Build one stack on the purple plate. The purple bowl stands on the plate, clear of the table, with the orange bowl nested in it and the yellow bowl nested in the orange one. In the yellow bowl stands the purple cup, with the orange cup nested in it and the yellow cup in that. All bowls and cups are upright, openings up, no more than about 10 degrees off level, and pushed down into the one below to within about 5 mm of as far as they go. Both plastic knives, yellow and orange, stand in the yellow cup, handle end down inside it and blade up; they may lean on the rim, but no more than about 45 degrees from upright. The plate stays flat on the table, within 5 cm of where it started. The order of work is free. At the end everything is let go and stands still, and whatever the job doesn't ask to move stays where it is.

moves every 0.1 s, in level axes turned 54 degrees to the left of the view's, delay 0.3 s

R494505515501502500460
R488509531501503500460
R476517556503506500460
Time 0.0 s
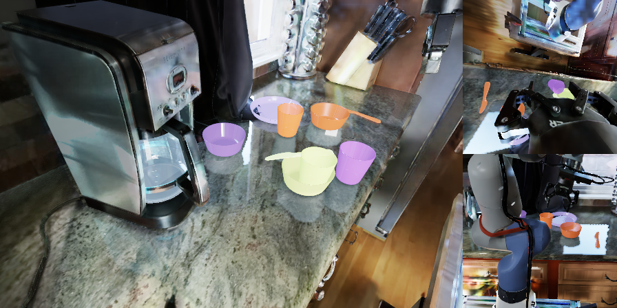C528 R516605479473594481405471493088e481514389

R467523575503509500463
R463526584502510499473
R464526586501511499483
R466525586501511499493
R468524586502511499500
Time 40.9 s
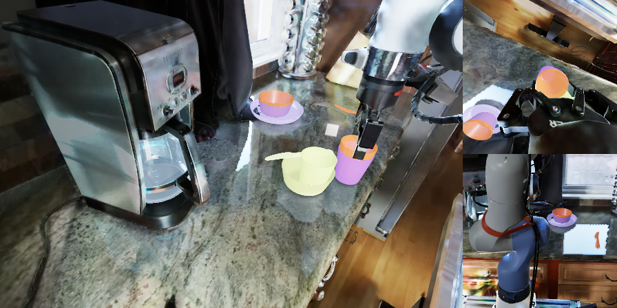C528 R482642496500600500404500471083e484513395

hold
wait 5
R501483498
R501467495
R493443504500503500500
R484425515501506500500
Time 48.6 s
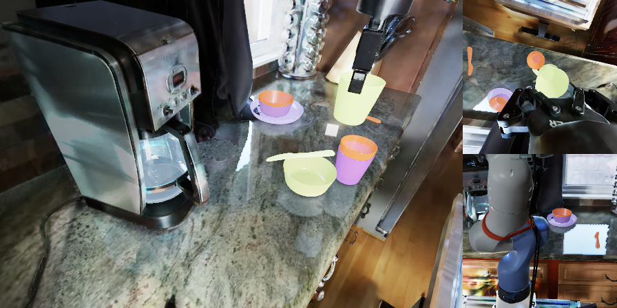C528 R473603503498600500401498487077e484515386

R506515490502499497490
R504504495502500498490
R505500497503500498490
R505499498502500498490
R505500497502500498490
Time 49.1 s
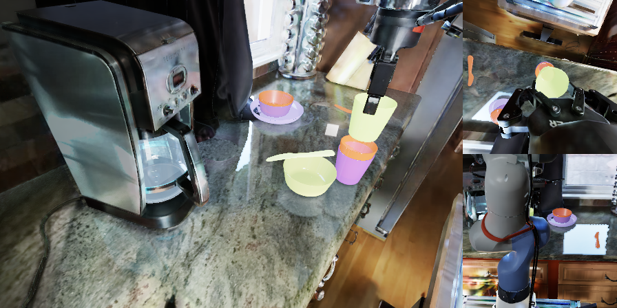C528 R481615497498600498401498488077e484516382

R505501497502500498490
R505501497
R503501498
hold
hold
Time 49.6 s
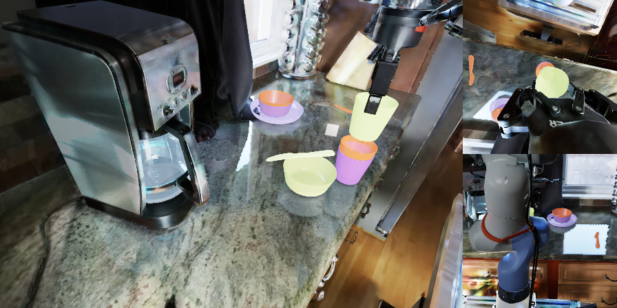C528 R482615497498600499401498488077e484517381

hold
hold
hold
hold
R500515508
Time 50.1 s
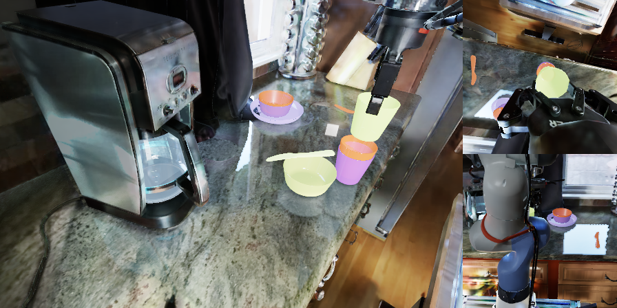C528 R482615496500600500401500487077e483517381

R499530515
R500547513
R501559508
R502555502
R502547499
R502530498
R502517498
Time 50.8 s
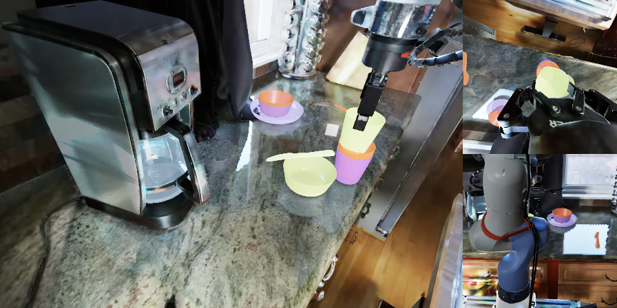C528 R481629499500600501401500487076e483514388

R502509498
R502505498
R502503498
R502502499
R502502499499500500514
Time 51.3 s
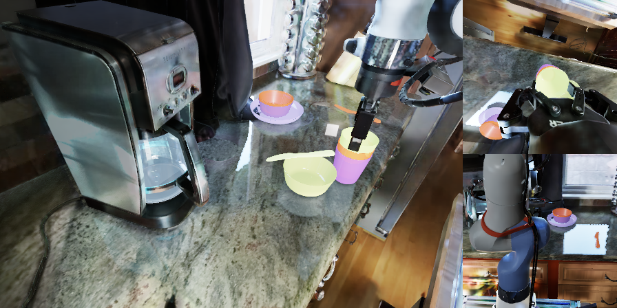C528 R481637498500600500401500487077e482513394

R502501499499500500512
R502501499499500500512
R502501500499501500506
R501501500
hold
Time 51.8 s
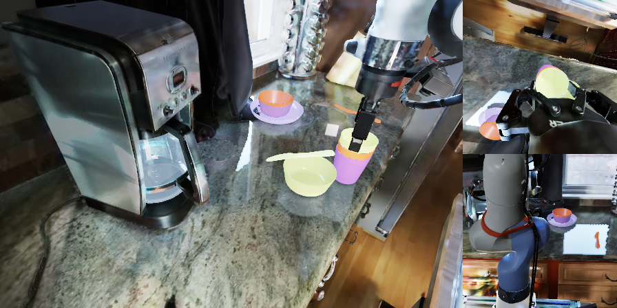C528 R482637498501600500401501487086e482513394

hold
hold
hold
hold
hold
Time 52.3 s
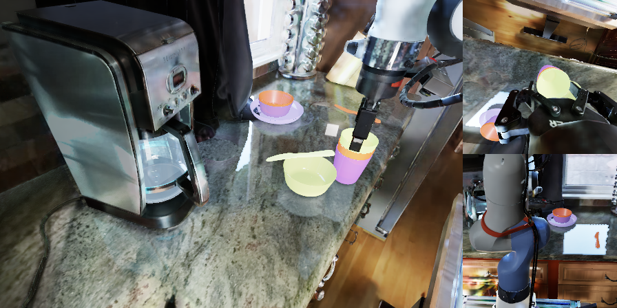C528 R482638498500600500401500488088e482513394

R498485498
R499470495500500500500
R496451502500492500500
R492436509501483501500
R486445524501470501470
R482462535501461501470
R480487544500459501473
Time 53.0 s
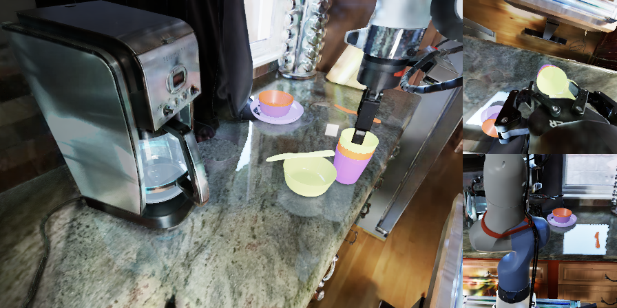C528 R482631498501600499401501484088e483513392

R479506549498459500484
R481525550497468500494
R481538551498477500500
R485539541498488501500
R487535530499495502500
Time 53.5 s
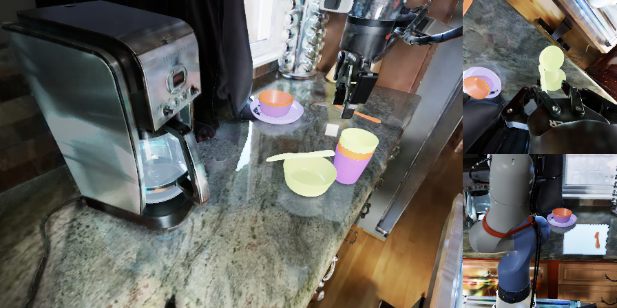C528 R476619511501600502419501442058e485513397

R492520517
R494507507501500503500
R495499503501500503500
R495495502502500504500
R495496501502500504500
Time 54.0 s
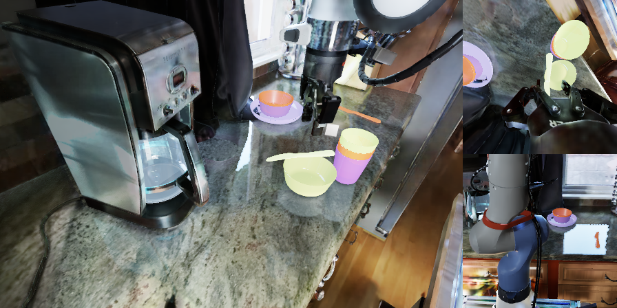C528 R472632522503600498428501431059e480512416

R495496501501500504500
R494496500501500504500
R494496500501500504500
R495497500501500503500
R497497500
R498499500
R499500499
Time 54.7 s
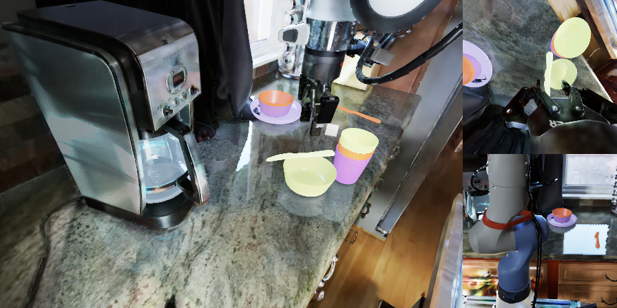C528 R472631522502600499427500431059e480512417

hold
hold
hold
hold
hold
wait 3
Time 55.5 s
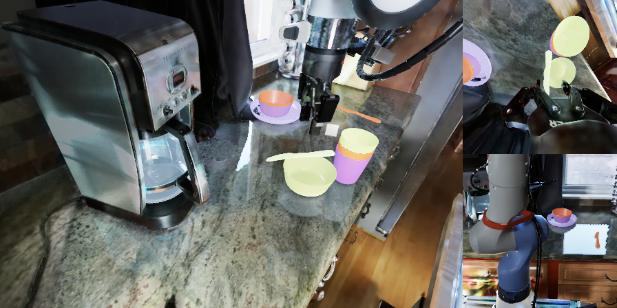C528 R471631522500600499428500431059e480512416

hold
R500514502500498500473
R499529503500496500473
R500548505500497500477
R501563507499499500487
R502560505
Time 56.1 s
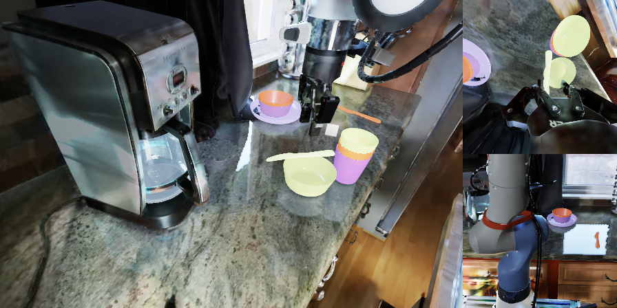C528 R470633522500600501429500430045e479512418

R503551502
R503531500
R502514499
R501504500
hold
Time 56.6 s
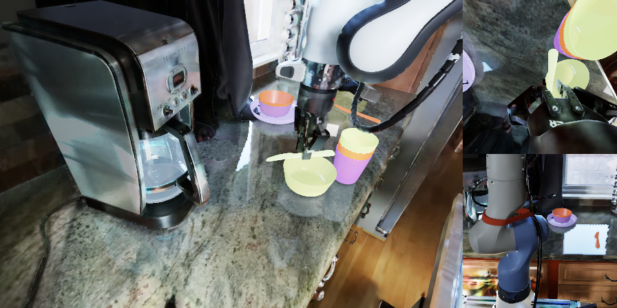C528 R471651522500600500429500430032e476513427

hold
hold
R500500501500500500476
R500500501500500500476
R499500501500500500479
R499500501500500500489
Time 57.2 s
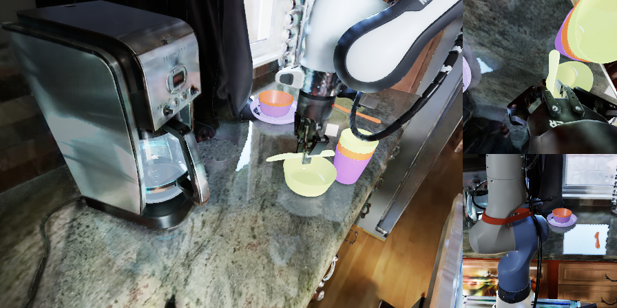C528 R471652521500600500429500430029e476514429

R499500501500500500490
R499500501500500500490
R499500501500500500490
hold
hold
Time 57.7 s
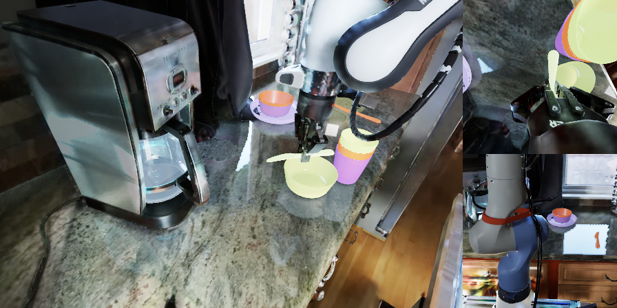C528 R471652521500600500429500430017e476514429

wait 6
R497486504
R495472507
R495444504
R496421499
R499407494499503499490
R503403491500505498490
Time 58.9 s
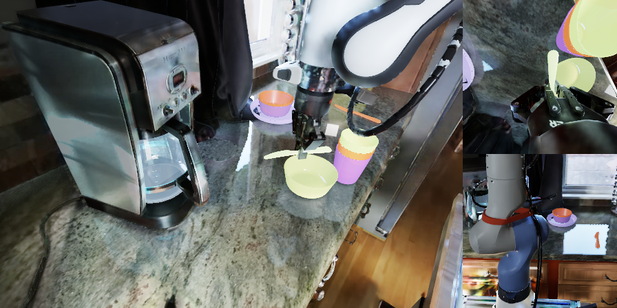C528 R470649524499600501429500429017e476514427

R509430486502525499490
R514460484504544500490
R519486480505554500490
R520500477505556499490
R519503476507556498490
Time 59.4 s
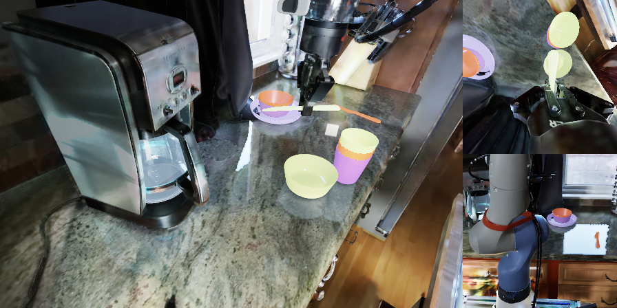C528 R468617525494600504418498443017e481512410

R518501475508555496490
R518498474510555495490
R519496473512555493490
R522495472516553490490
R524495470519551487490
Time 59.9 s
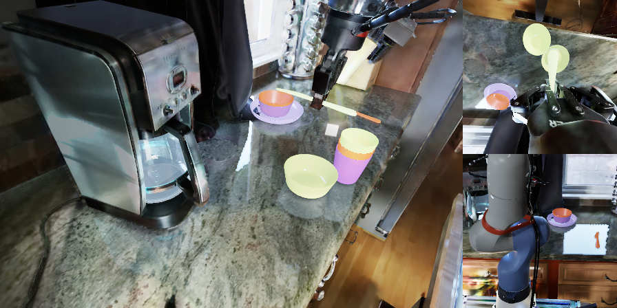C528 R473617520498599513401497510017e480513398

R526495468522549482490
R527495466524547478490
R530494466525543472490
R532493466525541467490
R534492468522536465490
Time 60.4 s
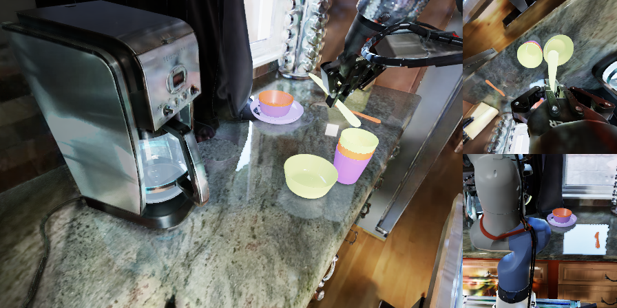C528 R477615513520595525422500562017e472516384

R535491469518533465490
R533489475514527470490
R529489481510521475490
R523490489506514483490
R518491495504508489490
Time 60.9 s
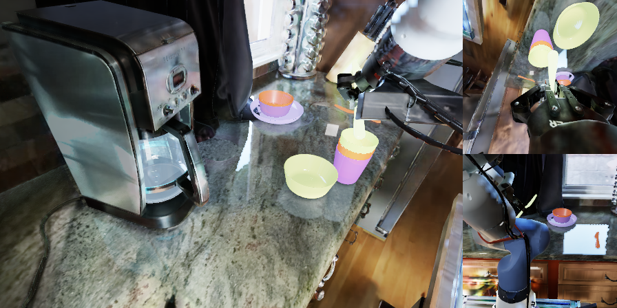C528 R482614502565571528460501592017e451524372

R514491499502505492490e495499506
R513492499501504493490e498498505
R512493499501503494490
R511494499501503495490
R510495499500503495490
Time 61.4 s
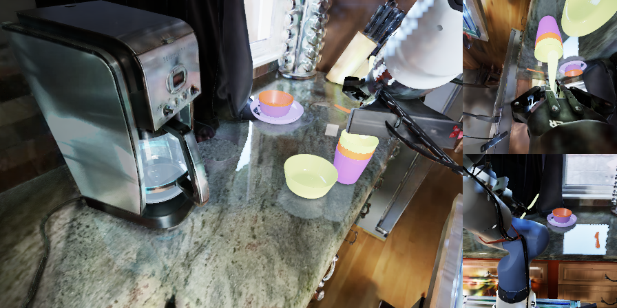C528 R485613499574563525468500595017e444527372

R508496499500503496490
R505498500500502497490
R502500501
hold
hold
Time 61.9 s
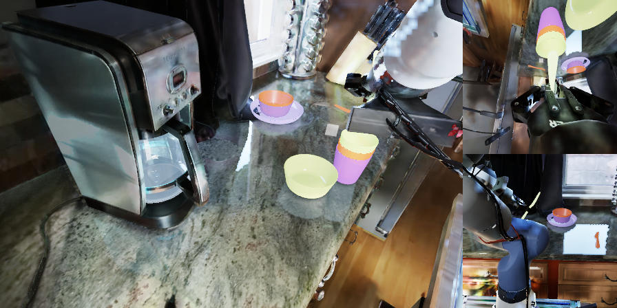C528 R488611499577560524471500596017e444527372

hold
hold
hold
hold
hold
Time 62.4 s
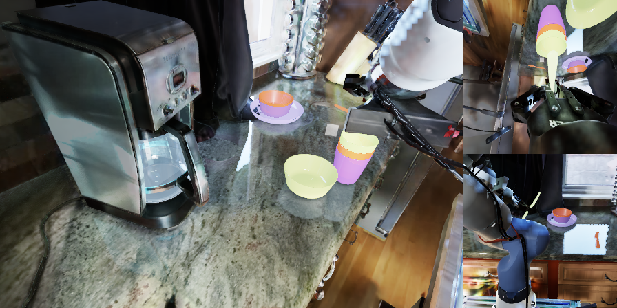C528 R488612499578559523471501596017e443526374

R504509505502500493490
R507519511504500487490
R506540510503500490490
R501559508501499498490
R499558504499499504490
R499550499499499505490
R498532496499499504490
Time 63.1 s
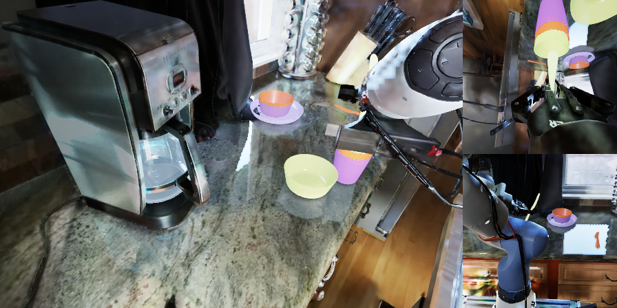C528 R490619501584548525472501596017e438526381

R498519495500499503490
R498510496
R499506497e504498498
R500505497500498501519e503499498
R500505497500498501519
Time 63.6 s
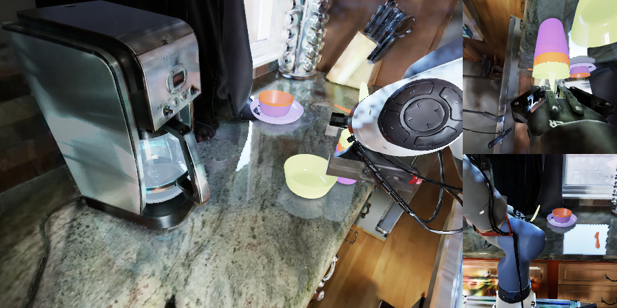C528 R489630501583551523473501596017e436524391

R500505497500498502518
R500505497500498502509
R500505497
R500503498
hold
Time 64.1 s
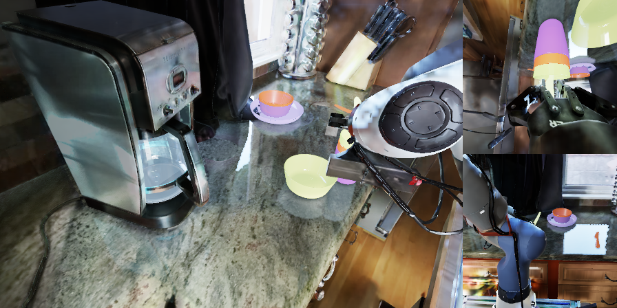C528 R489630501583550524472501596036e436524391

hold
hold
hold
hold
R489487495
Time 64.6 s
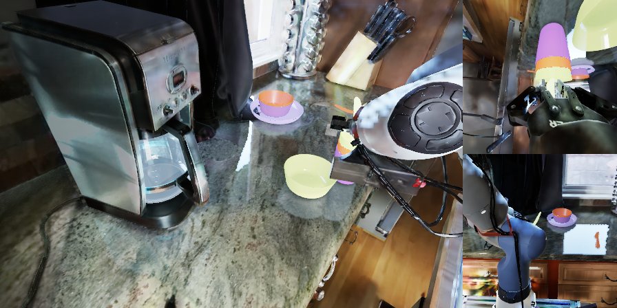C528 R489632500582552525471500596036e438523389

R478475490
R471451484
R468431480
R479413484
R492405489
R500405490497502503500
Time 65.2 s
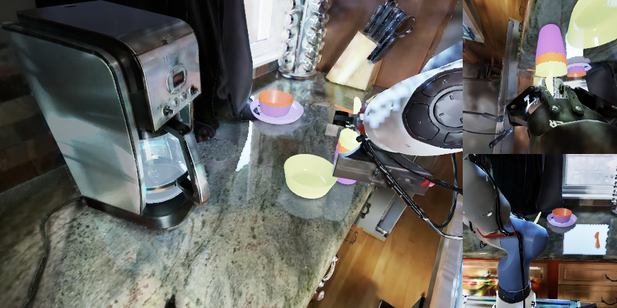C528 R484625498581552526470499595036e441524382

R502408488496503506500
R499427484494504519500
R496444480493505530500
R494493478494505538500
R492535479495505542500
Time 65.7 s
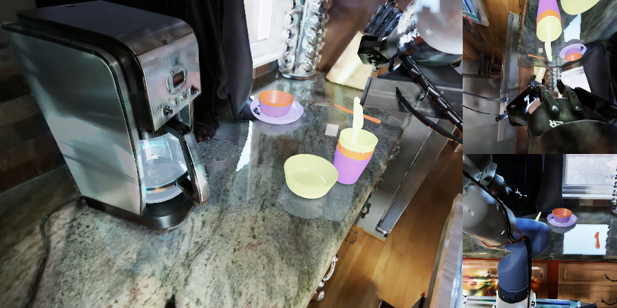C528 R482587496580554526471496596036e451531362

R491558476497506542500
R490564474500506541500
R490561472504506541500
R490557471507507540500
R490562473509506535500
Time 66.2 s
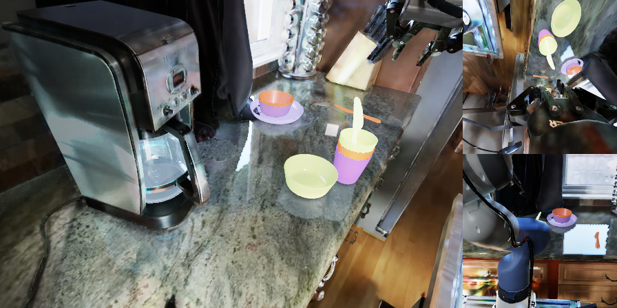C528 R482594489545587518486487598036e461533355

R490567478505506530500
R490551484507503520500
R492552487506501513500e229717612
R493552492502501510500e220722633
R500543497503501505500e224720635
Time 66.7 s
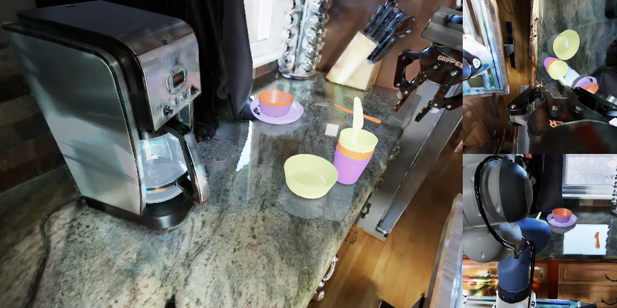C528 R481615481511597520502480598036e465541348

R510544504504500500500e250709639
R517546513504499497500e298687640
R521543519504498496500e355657629
R524533518504498495500e410620605
R522519512503498495500
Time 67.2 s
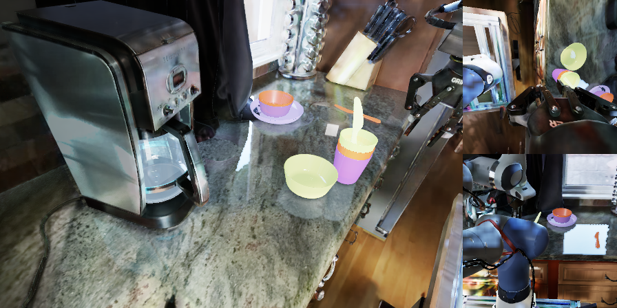C528 R473622473496598518508482598036e428564355

R508504507503497497500
R491500506503496500500
R486501505502496501500
R488503504501497502500
R494503502
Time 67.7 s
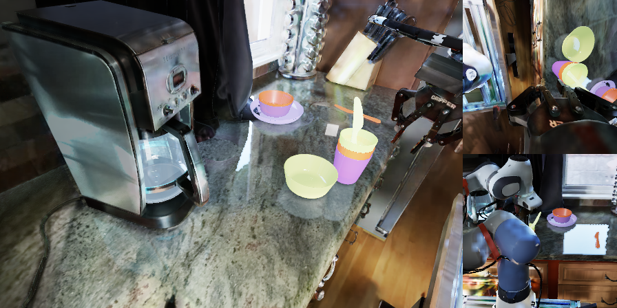C528 R482630477503598520508480598036e398593381

R499502501
R503501501
R504500502
R504498502
R504497502
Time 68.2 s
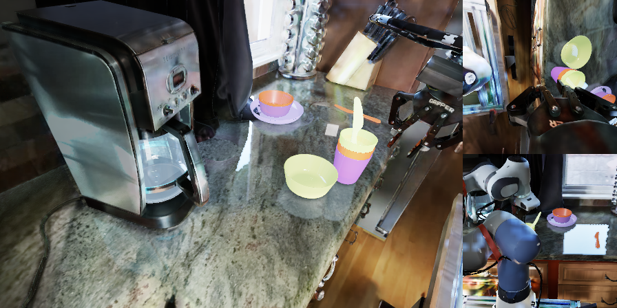C528 R478631477499598521505479598036e399594379

R503496502
R503496502
R502496502
R501496503
R500496503
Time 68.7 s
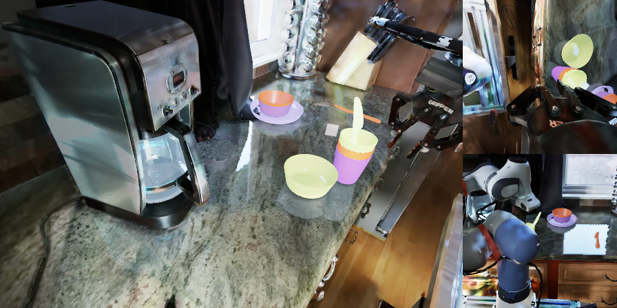C528 R479631477499598521506480598036e399594380

R500497502
R501497501
R502498501
R502498501
R502498501
